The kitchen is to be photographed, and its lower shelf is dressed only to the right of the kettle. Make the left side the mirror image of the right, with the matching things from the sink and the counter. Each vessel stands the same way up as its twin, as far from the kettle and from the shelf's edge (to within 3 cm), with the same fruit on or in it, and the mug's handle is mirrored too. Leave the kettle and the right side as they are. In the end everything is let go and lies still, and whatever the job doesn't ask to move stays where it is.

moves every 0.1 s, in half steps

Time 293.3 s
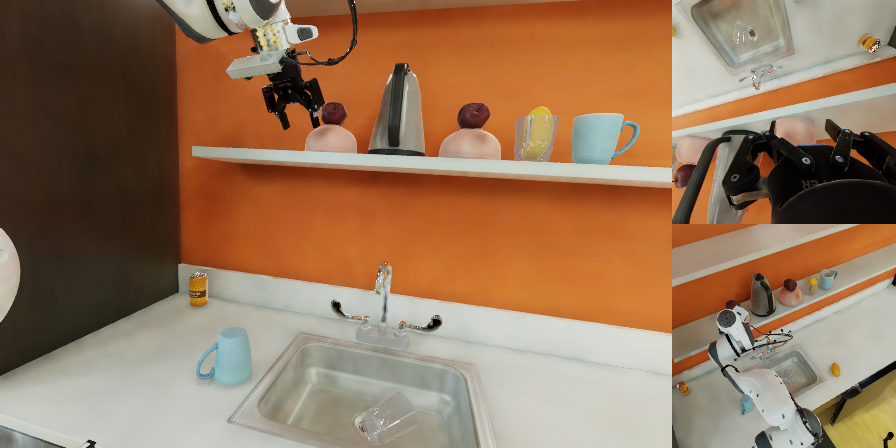C509 R478483449527587541416501554084e427438308

R434666438473518530500
R437664441475522529500
R439662445476524527500
R440660447479526527500
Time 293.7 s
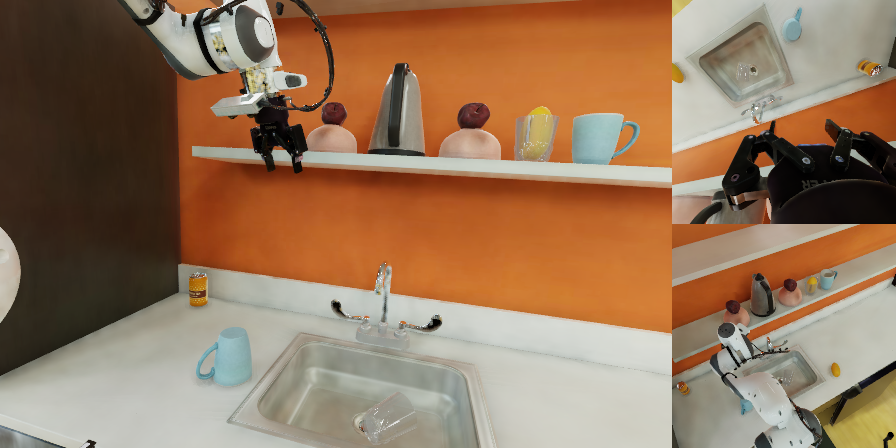C509 R470509440519595526422499562084e426438307

R442660451479528527500
R444660457483530526500
R446662464485532524500
R446664467487534521500
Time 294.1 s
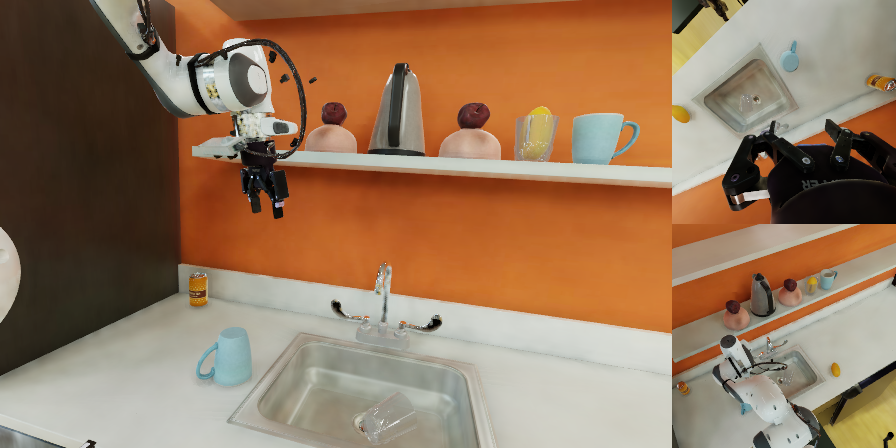C509 R462534431512598513431498573084e427438310

R446664467487536521500
R444662465487538519500
R447658465489540517500
R450644468492538514500
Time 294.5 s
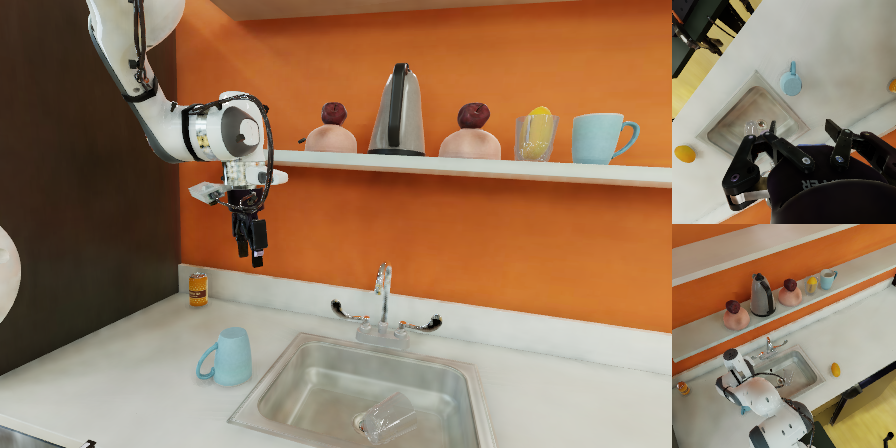C509 R455558423505600504445500584084e427440316

R454632472494536511500
R463606481496530510500
R469584486497526509500
R479556496499520507500
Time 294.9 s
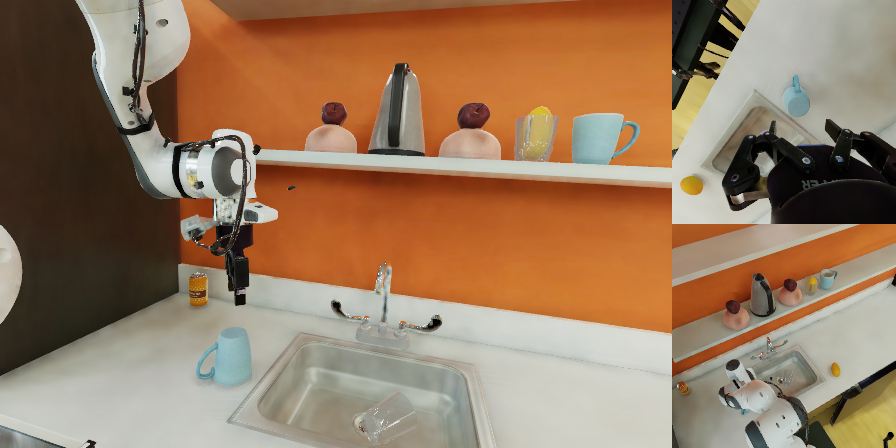C509 R450575417502600499457501590084e428442322

R484538502500516506500
R490520510501510504500
R492510514503508503500
R493504516503506503500
